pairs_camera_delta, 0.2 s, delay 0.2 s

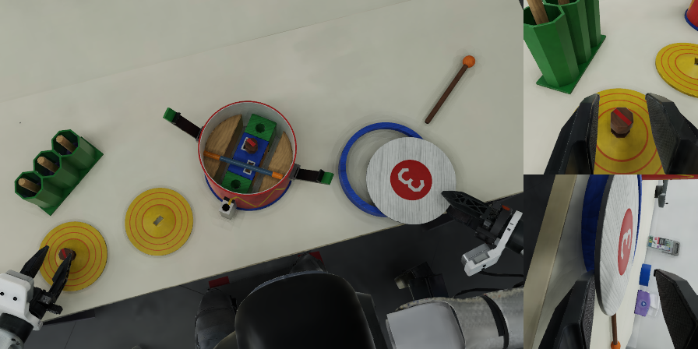R 306 41 897, -78 -46 43, -26 -39 -88, 40. L -319 129 855, 31 -77 56, 94 32 -8, 33. Camera 932, 0 -22 -98

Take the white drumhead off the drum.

R: position x=+23 y=+19 z=+1 rotation rx=-2.2 ry=+2.4 rz=-0.3 grip=+1 | L: position x=+0 y=+0 z=+0 grip=+1
